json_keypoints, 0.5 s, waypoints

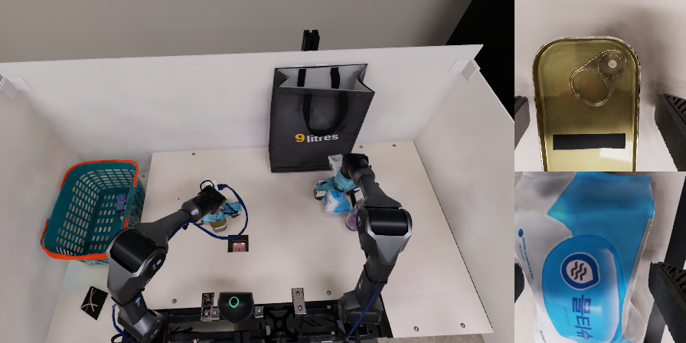R 394 -319 177, 12 1 -99, 11 -99 0, 94. L 327 106 170, 20 6 -98, 20 -98 -2, 95. Camera -87 -21 1114, 54 -2 -84, -5 -100 -1
{"right": {"points": [380.3, -319.8, 295.9, 388.0, -261.8, 176.5, 400.9, -375.5, 177.0]}, "left": {"points": [302.2, 98.7, 287.2, 338.1, 49.5, 168.9, 315.6, 162.0, 171.0]}}

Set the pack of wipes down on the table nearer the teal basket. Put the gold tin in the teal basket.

{"right": {"points": [380.1, -319.8, 295.9, 390.6, -287.2, 176.6, 397.8, -350.1, 176.8]}, "left": {"points": [302.3, 98.6, 287.2, 330.9, 85.5, 169.6, 322.8, 125.9, 170.3]}}
